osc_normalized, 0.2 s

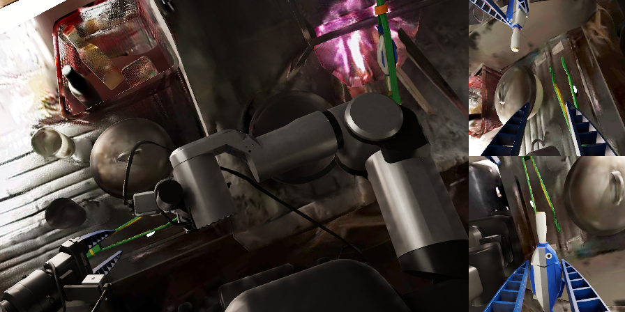R 288 86 124, 4 24 -97, 99 -16 0, 45. L 262 267 89, 33 -70 -64, -85 8 -53, 51. Camera 183 9 1001, 19 -7 -98, -32 -95 0

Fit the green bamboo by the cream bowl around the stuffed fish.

[0.000, 0.000, 0.000, 0.000, 0.000, 0.000, 1.00, 0.007, 0.197, -0.140, 0.116, 0.332, 0.116, -0.01]
